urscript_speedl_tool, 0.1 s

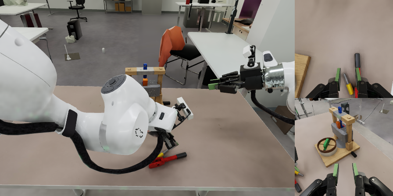R 271 342 547, -80 44 42, 46 0 89, 28. L 106 484 377, 52 83 18, 33 0 -95, 33. Camera 563, 2 61 79, 100 -3 0

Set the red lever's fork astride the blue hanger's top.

speedl(in_tool([0.000, 0.000, 0.000, 0.00, 0.00, 0.00]), a=5) # right
rq_move(169) # right
speedl(in_tool([0.027, 0.047, 0.050, -0.02, -0.10, 0.01]), a=5) # left
rq_move(150) # left
